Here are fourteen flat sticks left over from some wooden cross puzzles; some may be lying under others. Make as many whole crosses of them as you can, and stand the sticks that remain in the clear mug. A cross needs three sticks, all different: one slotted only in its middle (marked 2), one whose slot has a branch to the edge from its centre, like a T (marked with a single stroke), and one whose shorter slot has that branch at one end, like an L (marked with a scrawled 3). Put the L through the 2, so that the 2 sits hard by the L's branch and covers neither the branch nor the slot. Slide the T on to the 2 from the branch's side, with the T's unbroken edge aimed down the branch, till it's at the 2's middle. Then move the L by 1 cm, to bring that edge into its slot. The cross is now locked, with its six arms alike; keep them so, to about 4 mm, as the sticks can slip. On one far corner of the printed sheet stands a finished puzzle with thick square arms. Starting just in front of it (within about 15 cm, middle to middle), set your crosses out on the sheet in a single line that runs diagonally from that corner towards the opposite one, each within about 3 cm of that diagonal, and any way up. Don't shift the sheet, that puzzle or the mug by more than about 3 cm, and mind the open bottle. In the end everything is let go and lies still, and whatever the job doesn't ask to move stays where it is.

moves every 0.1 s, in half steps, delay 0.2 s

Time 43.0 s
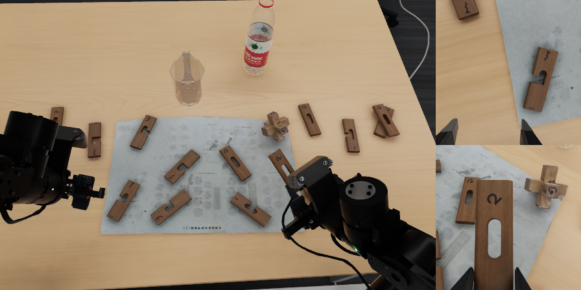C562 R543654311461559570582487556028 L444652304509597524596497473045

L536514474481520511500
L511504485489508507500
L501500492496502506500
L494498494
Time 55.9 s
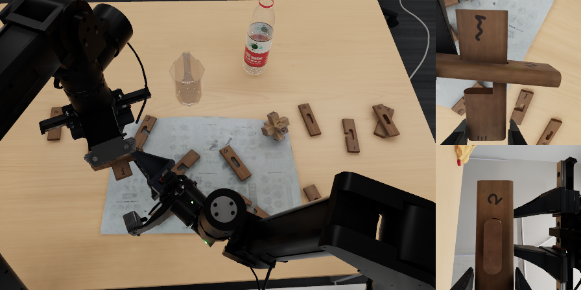C562 R469631316424489564504401488029 L456631324502600496408500460028

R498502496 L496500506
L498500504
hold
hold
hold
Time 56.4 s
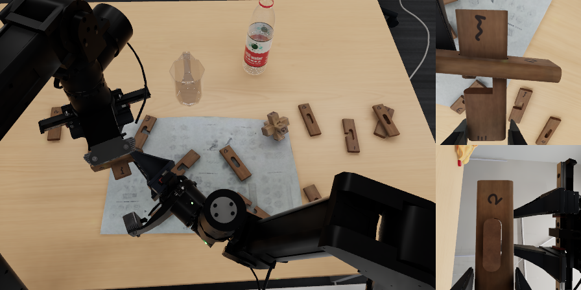C562 R468632315424489564504401488029 L456631324501600497408499460028

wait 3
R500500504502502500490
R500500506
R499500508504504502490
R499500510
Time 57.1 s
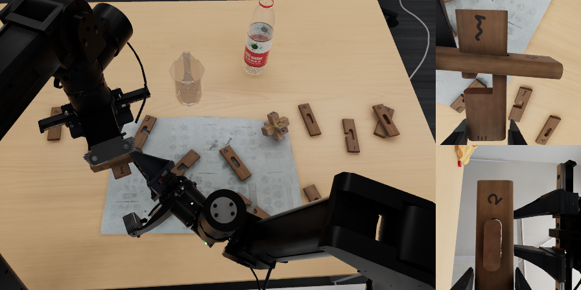C562 R468632315424489564504401487029 L456631324500600497408499460028

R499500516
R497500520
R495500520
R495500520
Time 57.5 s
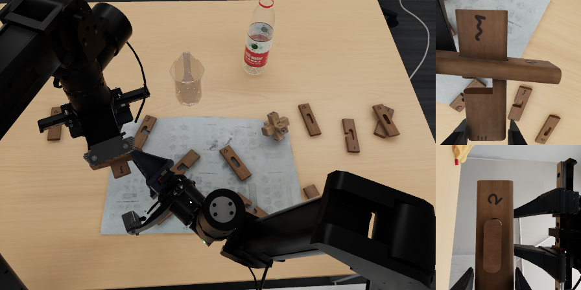C562 R468631317424487564505401486029 L456631325500600498409499460028

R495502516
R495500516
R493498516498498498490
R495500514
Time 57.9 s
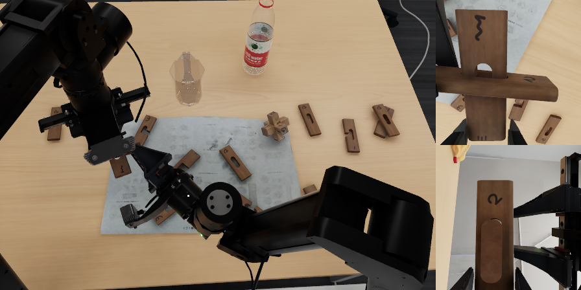C562 R467631319425487564505401485029 L456631325501600498409500460028

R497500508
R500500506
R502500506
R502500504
